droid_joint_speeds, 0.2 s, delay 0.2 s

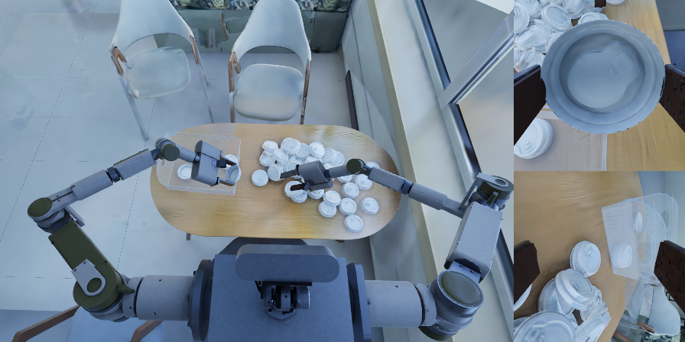R joints -27 51 -90 -56 -35 33, 470 -73 145, 3 83 -55, 24 53 81, 84. L joints 12 40 -103 -113 50 52, 461 159 234, 0 -69 -73, -100 2 -3, 79. Camera -18 35 1268, 43 2 -90, 3 -100 -1

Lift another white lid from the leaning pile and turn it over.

[0.09, 0.18, 0.03, -0.63, -0.35, 0.64, 0.00, -0.04, 0.00, 0.00, 0.19, 0.19, -0.15, 0.54]
